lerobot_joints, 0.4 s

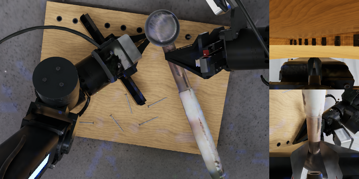R joints 10 130 84 -33 -60 5, 397 -30 113, -7 87 -48, -13 47 87, 20. L joints -17 139 53 62 37 17, 426 9 46, 51 -79 -35, 84 54 0, 1. Camera 428 4 708, -14 5 -99, -2 -100 -5
{"right_j1.pos": 9.8, "right_j2.pos": 130.5, "right_j3.pos": 84.4, "right_j4.pos": -33.0, "right_j5.pos": -60.3, "right_j6.pos": 4.7, "right_grip.pos": 24, "left_j1.pos": -17.4, "left_j2.pos": 139.4, "left_j3.pos": 53.1, "left_j4.pos": 61.9, "left_j5.pos": 37.1, "left_j6.pos": 16.9, "left_grip.pos": 1}

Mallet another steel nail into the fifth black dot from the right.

{"right_j1.pos": 10.0, "right_j2.pos": 131.6, "right_j3.pos": 84.2, "right_j4.pos": -30.2, "right_j5.pos": -60.0, "right_j6.pos": 5.8, "right_grip.pos": 0, "left_j1.pos": -17.3, "left_j2.pos": 140.2, "left_j3.pos": 53.2, "left_j4.pos": 62.0, "left_j5.pos": 37.1, "left_j6.pos": 17.0, "left_grip.pos": 0}
